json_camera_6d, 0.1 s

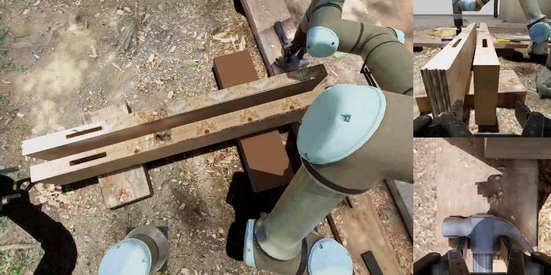R 327 -303 892, 0 24 97, -96 27 -7, 49. L -542 128 672, 89 -16 43, 28 93 -24, 71. Camera 858, 0 -24 -97
{"right": {"position": [0.327, -0.303, 0.892], "rotation": [0.280, 0.932, -0.231, -0.960, 0.271, -0.068], "gripper": 0.049}, "left": {"position": [-0.542, 0.128, 0.672], "rotation": [0.360, -0.328, -0.873, 0.277, 0.931, -0.236], "gripper": 0.071}}

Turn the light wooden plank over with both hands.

{"right": {"position": [0.334, -0.307, 0.853], "rotation": [0.226, 0.934, -0.275, -0.974, 0.209, -0.089], "gripper": 0.049}, "left": {"position": [-0.542, 0.128, 0.672], "rotation": [0.359, -0.328, -0.874, 0.278, 0.931, -0.236], "gripper": 0.072}}
